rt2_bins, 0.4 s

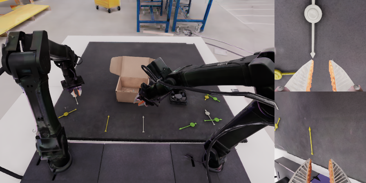R 224 -5 136, 19 60 -77, -9 -78 -63, 22. L 352 329 59, -1 1 -100, 51 -86 -2, 18. Camera -220 2 629, 72 0 -69, 0 -100 0

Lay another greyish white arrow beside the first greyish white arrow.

0 123 132 127 133 128 129 192 132 136 128 130 128 131 200
